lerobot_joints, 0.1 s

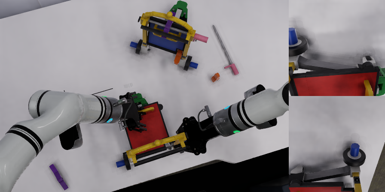R joints 18 99 -119 -80 79 60 104, 252 -60 116, -1 64 -77, -100 -3 -1, 10. L joints -58 -103 143 48 85 45 66, 354 7 90, 3 -48 -88, 100 1 3, 6. Camera 163 50 978, 25 -7 -97, -27 -96 0
{"right_j1.pos": 17.6, "right_j2.pos": 99.2, "right_j3.pos": -119.1, "right_j4.pos": -79.7, "right_j5.pos": 78.6, "right_j6.pos": 60.0, "right_j7.pos": 103.7, "right_grip.pos": 16, "left_j1.pos": -57.6, "left_j2.pos": -103.1, "left_j3.pos": 143.0, "left_j4.pos": 48.4, "left_j5.pos": 84.8, "left_j6.pos": 44.5, "left_j7.pos": 65.5, "left_grip.pos": 10}

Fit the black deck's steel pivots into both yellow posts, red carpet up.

{"right_j1.pos": 17.6, "right_j2.pos": 99.2, "right_j3.pos": -119.1, "right_j4.pos": -79.7, "right_j5.pos": 78.6, "right_j6.pos": 60.0, "right_j7.pos": 103.7, "right_grip.pos": 0, "left_j1.pos": -57.7, "left_j2.pos": -103.2, "left_j3.pos": 142.9, "left_j4.pos": 48.5, "left_j5.pos": 85.0, "left_j6.pos": 44.6, "left_j7.pos": 65.3, "left_grip.pos": 31}
